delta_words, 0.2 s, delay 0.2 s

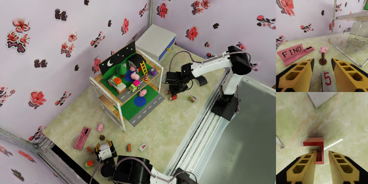R 238 979 593, -6 99 16, 92 -1 39, 27. L -191 967 261, -39 9 92, 92 -1 39, 44. Camera 1024, 0 86 52, 100 0 0

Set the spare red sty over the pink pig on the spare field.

R right 18 up 67 near 10 tipaway 20 cw 7 tipleft 7 open 16 L right 0 close 1
